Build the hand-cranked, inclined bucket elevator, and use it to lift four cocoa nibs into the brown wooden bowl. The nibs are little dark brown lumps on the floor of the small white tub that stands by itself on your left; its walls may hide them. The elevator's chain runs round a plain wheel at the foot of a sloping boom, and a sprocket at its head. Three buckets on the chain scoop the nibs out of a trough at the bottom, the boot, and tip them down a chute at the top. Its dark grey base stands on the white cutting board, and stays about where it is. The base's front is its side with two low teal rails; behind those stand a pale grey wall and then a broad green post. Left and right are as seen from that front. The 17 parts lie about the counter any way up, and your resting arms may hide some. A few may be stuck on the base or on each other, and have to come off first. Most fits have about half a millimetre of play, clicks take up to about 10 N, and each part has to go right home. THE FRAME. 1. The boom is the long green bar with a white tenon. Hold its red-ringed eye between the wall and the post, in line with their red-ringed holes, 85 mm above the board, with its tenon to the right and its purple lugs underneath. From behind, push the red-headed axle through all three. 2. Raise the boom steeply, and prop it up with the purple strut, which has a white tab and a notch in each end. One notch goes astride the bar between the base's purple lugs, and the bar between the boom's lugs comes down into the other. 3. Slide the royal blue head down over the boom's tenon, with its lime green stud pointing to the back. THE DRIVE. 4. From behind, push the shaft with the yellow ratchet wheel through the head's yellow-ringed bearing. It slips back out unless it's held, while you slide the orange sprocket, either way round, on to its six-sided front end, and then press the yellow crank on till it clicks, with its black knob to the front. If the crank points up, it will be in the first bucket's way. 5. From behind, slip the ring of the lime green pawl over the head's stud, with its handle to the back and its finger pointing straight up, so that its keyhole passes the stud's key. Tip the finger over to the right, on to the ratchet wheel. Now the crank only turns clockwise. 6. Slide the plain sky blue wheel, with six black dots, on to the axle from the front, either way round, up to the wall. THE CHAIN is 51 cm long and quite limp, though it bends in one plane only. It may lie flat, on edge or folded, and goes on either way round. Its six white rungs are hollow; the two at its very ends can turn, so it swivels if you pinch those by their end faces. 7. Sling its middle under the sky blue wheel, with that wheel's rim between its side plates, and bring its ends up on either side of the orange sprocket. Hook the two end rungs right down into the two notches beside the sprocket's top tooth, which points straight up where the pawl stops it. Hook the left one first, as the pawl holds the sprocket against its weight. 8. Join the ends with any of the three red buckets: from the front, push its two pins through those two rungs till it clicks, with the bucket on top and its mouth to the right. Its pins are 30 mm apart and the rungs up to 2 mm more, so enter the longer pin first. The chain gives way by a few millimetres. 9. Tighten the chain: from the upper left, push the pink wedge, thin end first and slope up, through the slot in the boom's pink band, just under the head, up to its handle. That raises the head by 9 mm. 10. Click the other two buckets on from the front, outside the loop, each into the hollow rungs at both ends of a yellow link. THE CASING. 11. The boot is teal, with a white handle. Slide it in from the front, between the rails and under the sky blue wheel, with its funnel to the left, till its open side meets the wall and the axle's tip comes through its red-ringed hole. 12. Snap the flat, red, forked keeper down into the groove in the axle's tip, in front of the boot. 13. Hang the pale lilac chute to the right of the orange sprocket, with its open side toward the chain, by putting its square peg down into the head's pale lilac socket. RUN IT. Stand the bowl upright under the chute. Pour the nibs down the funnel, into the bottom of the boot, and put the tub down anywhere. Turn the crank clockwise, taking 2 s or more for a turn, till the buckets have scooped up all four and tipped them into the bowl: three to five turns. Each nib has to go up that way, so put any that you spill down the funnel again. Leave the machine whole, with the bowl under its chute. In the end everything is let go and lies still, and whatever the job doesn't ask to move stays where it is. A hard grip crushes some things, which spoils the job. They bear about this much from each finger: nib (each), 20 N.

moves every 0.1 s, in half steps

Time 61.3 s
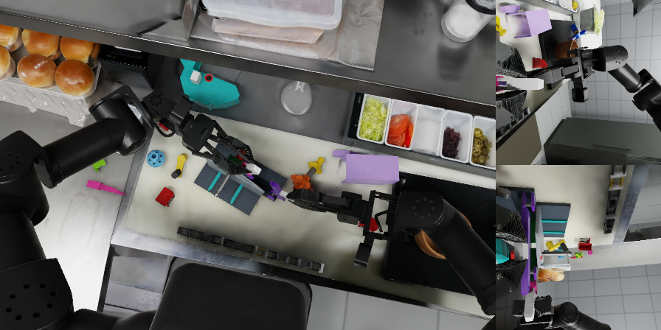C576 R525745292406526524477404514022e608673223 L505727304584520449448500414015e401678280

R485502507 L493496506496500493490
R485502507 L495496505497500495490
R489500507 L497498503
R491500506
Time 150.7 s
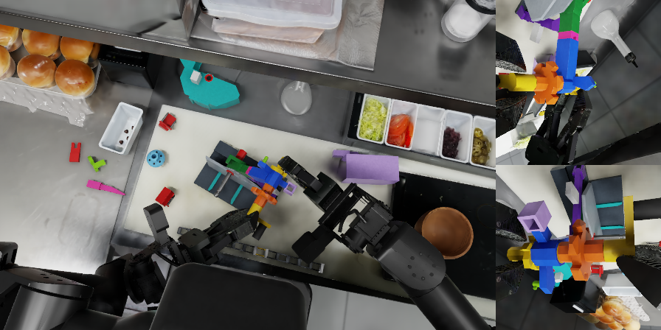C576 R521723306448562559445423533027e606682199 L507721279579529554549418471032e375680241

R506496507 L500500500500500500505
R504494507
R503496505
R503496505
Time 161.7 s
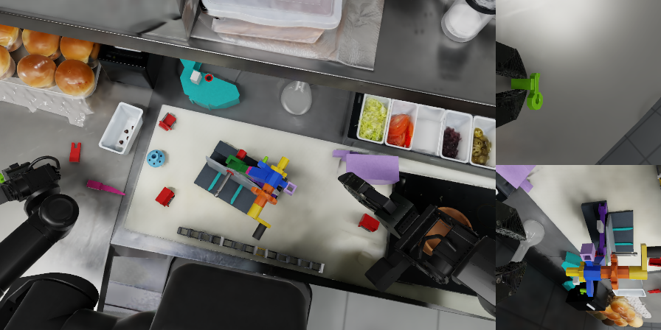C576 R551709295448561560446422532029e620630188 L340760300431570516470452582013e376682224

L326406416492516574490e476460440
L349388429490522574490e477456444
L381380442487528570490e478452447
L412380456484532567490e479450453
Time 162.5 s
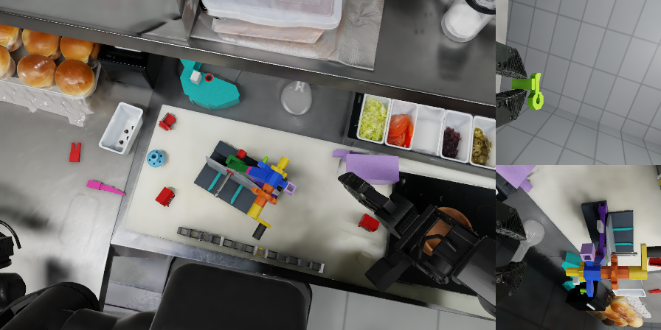C576 R551709295448561560446422532029e620630188 L308718288413501549547471583013e369666207

L502460498487520525490e493472487
L499478496491512516490e496482493
L498490498497506507490e497492497
L498496500
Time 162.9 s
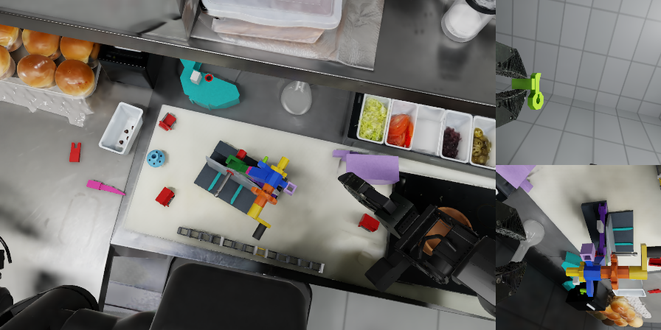C576 R551709295448561560446422532029e620630188 L309714287417495556556480580013e368663206

hold
hold
hold
L503498503e498498502
L514498515500504502490e501504504
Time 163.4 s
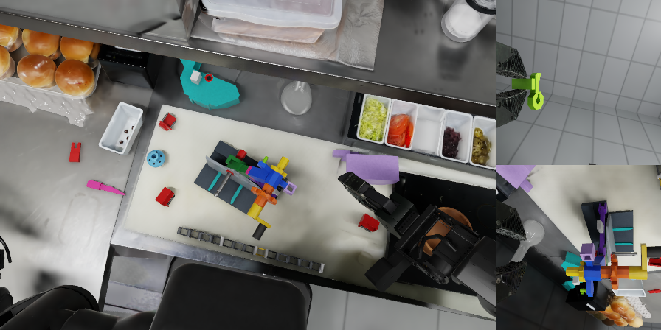C576 R551709295448561560446422532029e620630188 L309713288418495557556480580014e368663206

L532500532502510502490e503512503
L547500545505516503490e507522505
L566500557509522504490e510530508
L583498568510526506490e513536513
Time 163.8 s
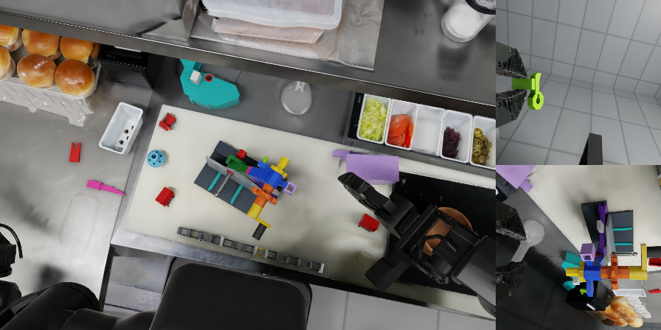C576 R551709295448561560446422532029e620630188 L321713298427490567568479571014e370667208

L599492578512530508490e514540517
L618488587514534509490e517546521
L637484591517536511490e521550528
L656476593519540512490e524552534
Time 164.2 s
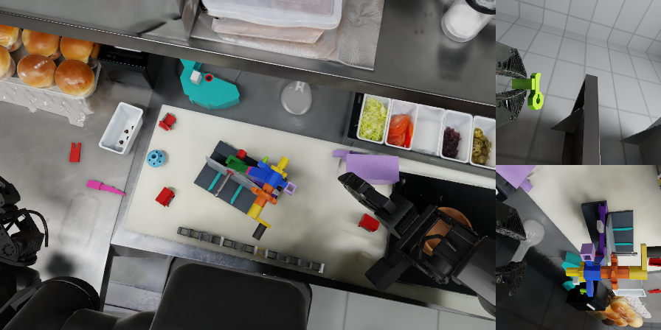C576 R551709295448561560446422532029e620630188 L347710316448477582585479548014e373676212

L672468591521544514490e525552539
L689460585522546518490e529552547
L706452577525548521490e531550555
L718446567530550524490e535550564
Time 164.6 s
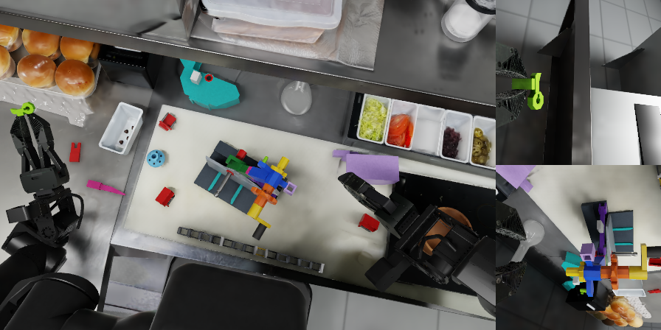C576 R551709295448561560446422532029e620630188 L388701331484457589599488512014e379686222

L727442552532550526490e538546571
L731440535533550530490e539538575
L733440516536550533490e540530579
L729446498538550535490e541524585
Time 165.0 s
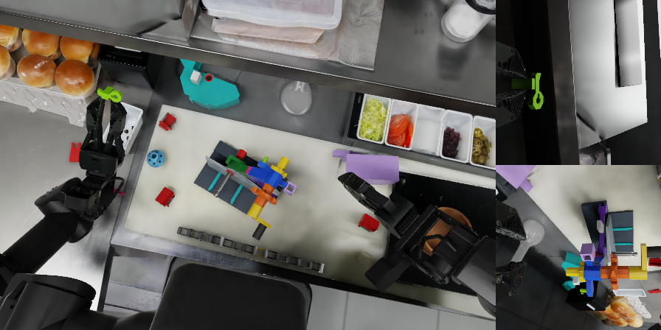C576 R551709295448561560446422532029e620630188 L436691335528439574596514475014e386693237

L721454482541548536490e542516589
L712464469544546540490e543508591
L696476461546544541490e543498591
L676490455546540543490e542490589
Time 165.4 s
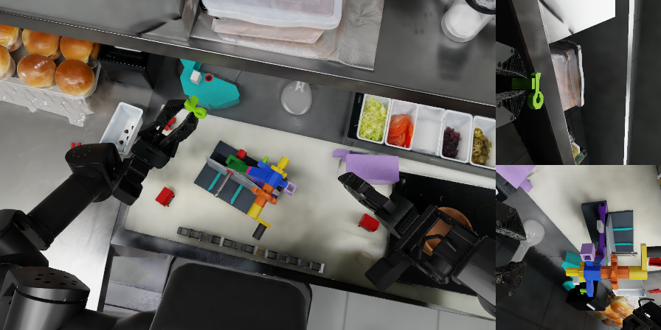C576 R551709295448561560446422532029e620630188 L479687327567436538574551456014e395694254

L656504453547536545490e539482584
L634518456546532543490e538476580
L613530465546530543490e538470578
L594538473546526541490e537466574
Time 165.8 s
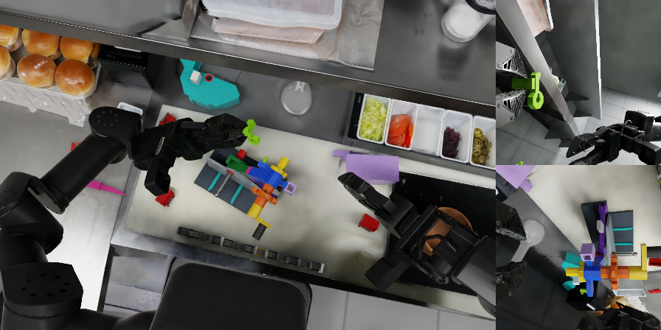C576 R551709295448561560446422532029e620630188 L505694317590457501541584464014e402689269

L572542484546522539490e533464566
L556544494541518536490e529462557
L540542505538516533490e525464550
L529538510533514530490e524466544
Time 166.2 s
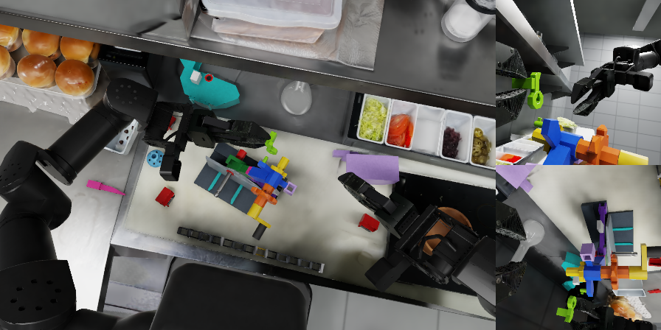C576 R551709295448561560446422532029e620630188 L515704315597484480513598487014e407683280

L520528516528510525490e518468535
L514524515523506520490e512474526
L509518512518504515490e508482519
L506510507510504508490e507490511
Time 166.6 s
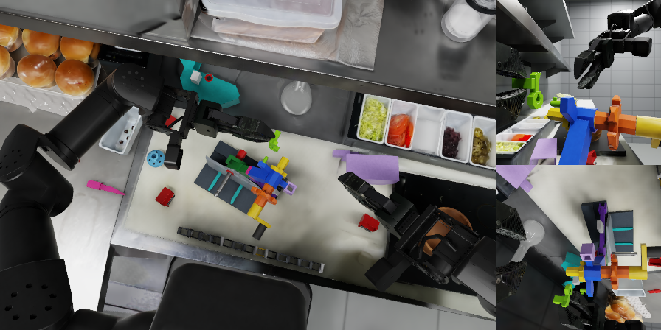C576 R551709295448561560446422532029e620630188 L517709318597500475500600501014e409678285

L505502503e505496505
hold
hold
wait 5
L497500495
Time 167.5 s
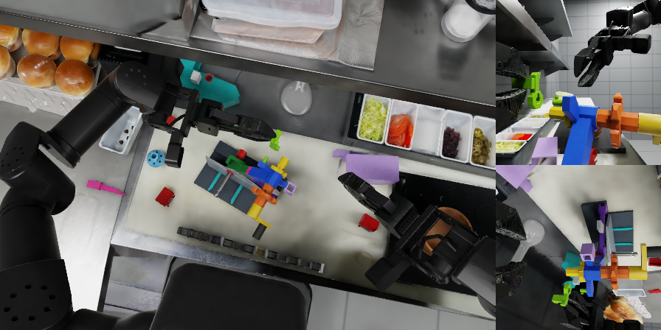C576 R551709295448561560446422532029e620630188 L517709318597501474500600502014e410678285

L494500491
L492500492
L492500493
L494500493
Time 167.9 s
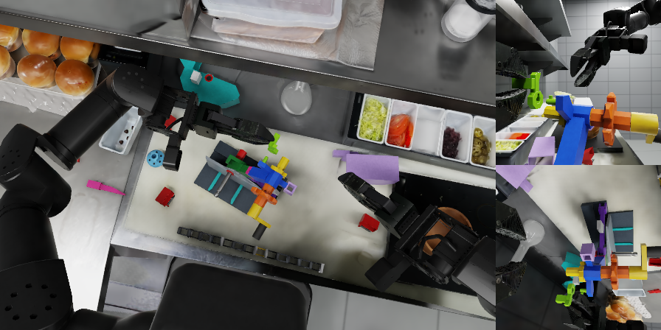C576 R551709295448561560446422532029e620630188 L516710316596501474499600502014e408678284

L494500491
L494498493
L495498497
hold
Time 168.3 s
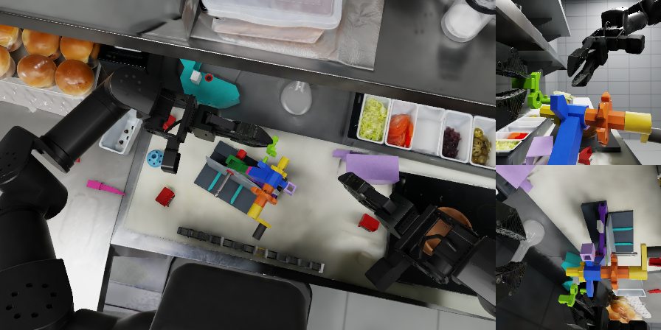C576 R551709295448561560446422532029e620630188 L516710315596501474499600502014e406678283

hold
hold
L494498501
L492500500502500500490
L491500496
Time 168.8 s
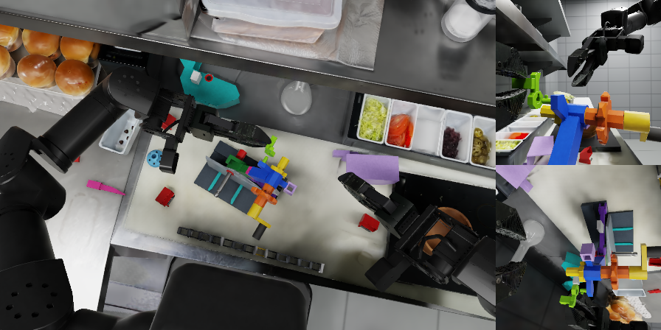C576 R551709295448561560446422532029e620630188 L515710315597501474500600502014e405678283

L492500492
L493500489
L496500493
L497500495
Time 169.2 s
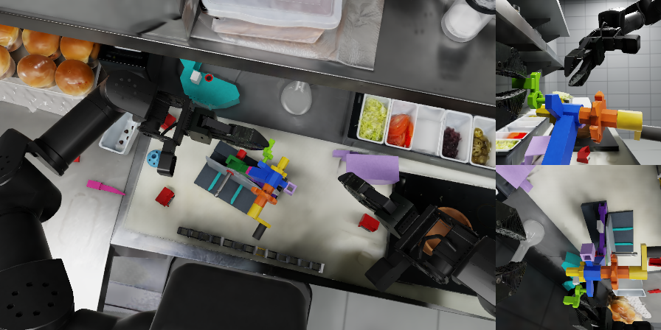C576 R551709295448561560446422532029e620630188 L514710313596501474500600503014e404678282

L495500495
L494500491
L494500491
L497498495
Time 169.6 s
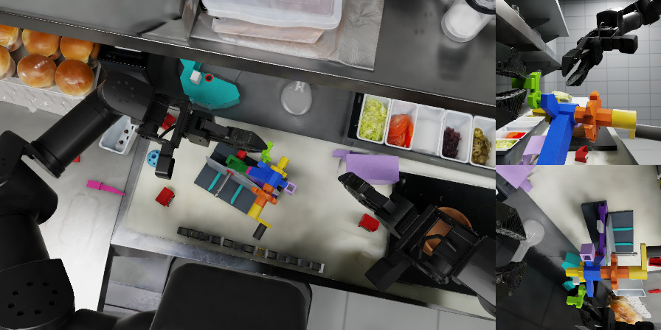C576 R551709295448561560446422532029e620630188 L513710312596501474500600503014e402678281

L500498500
hold
hold
L497500497
L496500493
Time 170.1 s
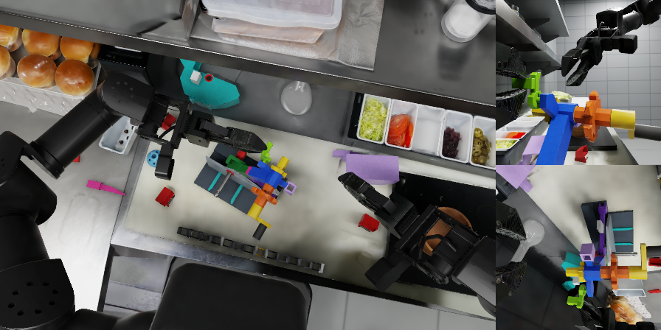C576 R551709295448561560446422532029e620630188 L512710311597501474500600503014e402678280

L496500491
L496500491
L496500493
L497500495
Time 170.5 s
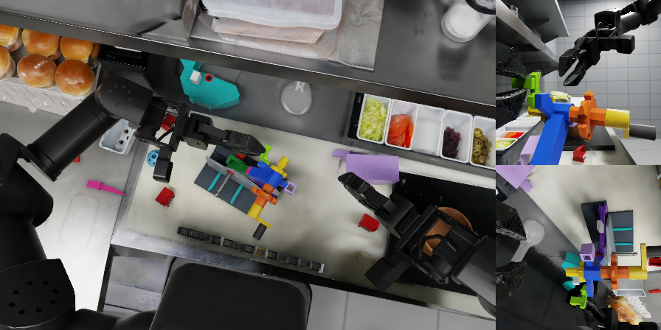C576 R551709295448561560446422532029e620630188 L512710310597501474500600503014e400678279

hold
hold
hold
L502498500507498513490
L504498499516496525490
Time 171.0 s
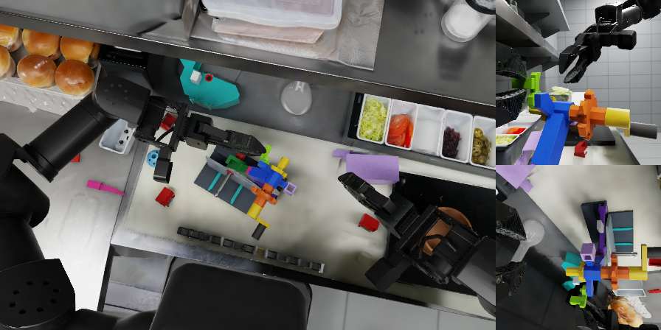C576 R551709295448561560446422532029e620630188 L512710310597508475493600506014e398677279

L503496497521498530490
L505496495519500531490
L505496495519500531490
L505496495519500531490
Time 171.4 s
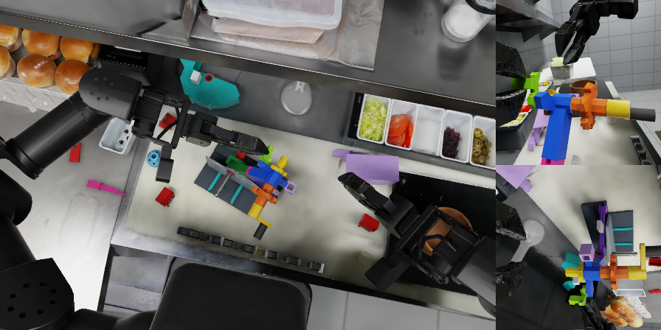C576 R551709295448561560446422532029e620630188 L513710309592533479471594518013e393672279

L507498494519500531490
L507498494519500531490
L507498494519500531490
L507498494519502531490
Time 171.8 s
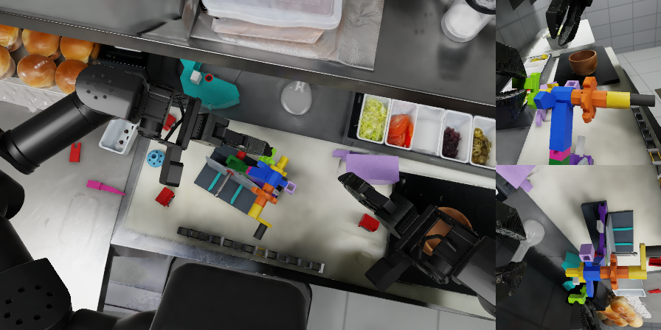C576 R551709295448561560446422532029e620630188 L514710309582555486450582530013e393667281

L507500494519502531490
L507500496519500531490
L507500496519500531490
L507500496519500531490
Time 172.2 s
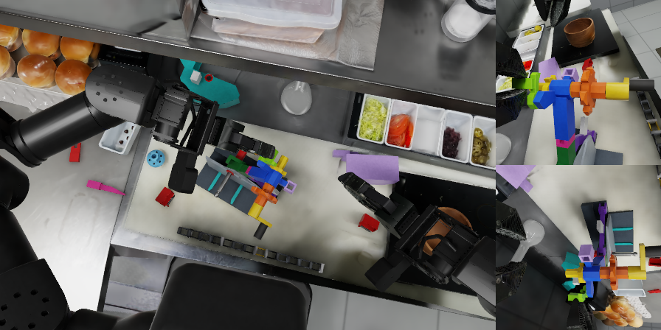C576 R551709295448561560446422532029e620630188 L515711308567574494433564539013e396664285

L509502496519500531490
L509502496519500531490
L509502494517502531490
L507502496517502531490
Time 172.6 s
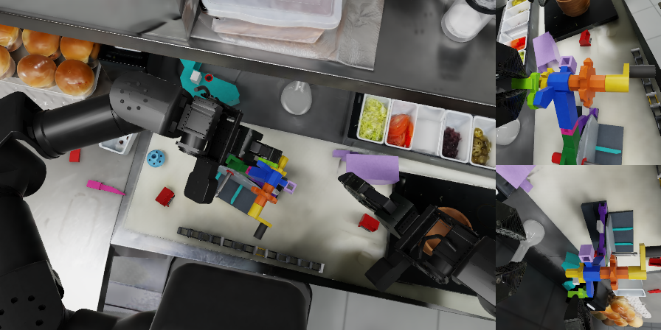C576 R551709295448561560446422532029e620630188 L516712308548587505421541545014e404662290

L505500497512502518490
L505498497505500503490
hold
hold
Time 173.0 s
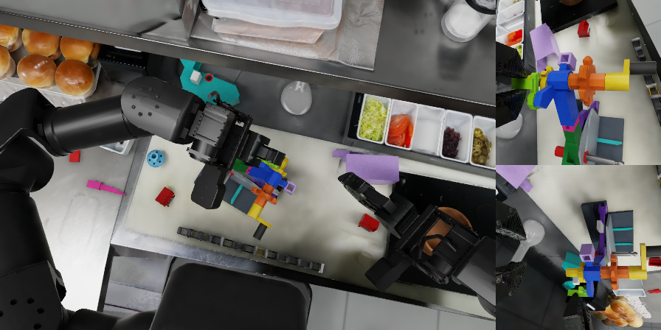C576 R551709295448561560446422532029e620630188 L516712307544589508419536546014e407662292

hold
hold
L500498502500500500514
L500498502500500500514
L500500502500500500512
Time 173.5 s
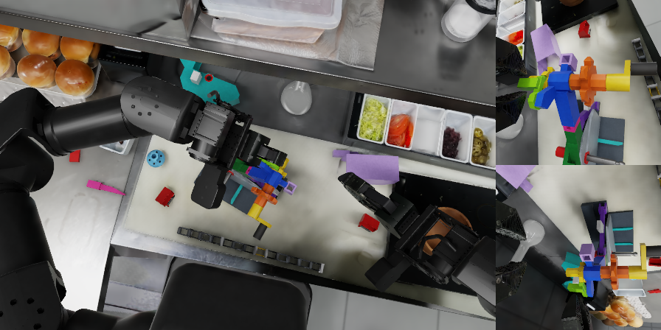C576 R551709295448561560446422532029e620630188 L516711307545589508419536546023e407662292

L500502500500500500505
hold
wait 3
L485470497
L468438495
